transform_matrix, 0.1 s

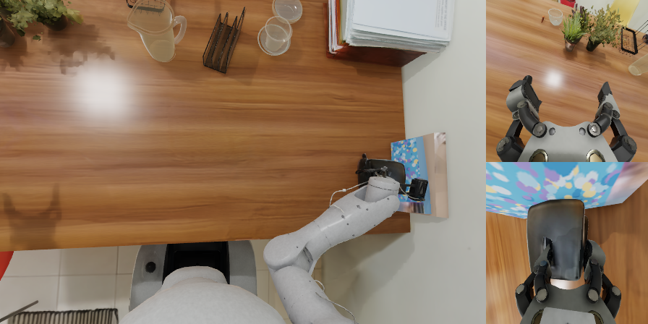R 330 -629 57, 19 -60 -77, -96 3 -26, 60. L 407 590 239, 89 20 -42, 29 -94 17, 111. Camera 303 16 921, 9 -16 -98, 3 -99 16
right matrix: -0.184 -0.965 0.189 0.330 -0.796 0.033 -0.605 -0.629 0.577 -0.262 -0.773 0.057; gripper: 0.060
left matrix: 0.358 0.295 0.886 0.407 0.276 -0.940 0.201 0.590 0.892 0.172 -0.418 0.239; gripper: 0.111

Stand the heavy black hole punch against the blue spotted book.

right gripper: 0.073
left gripper: 0.110
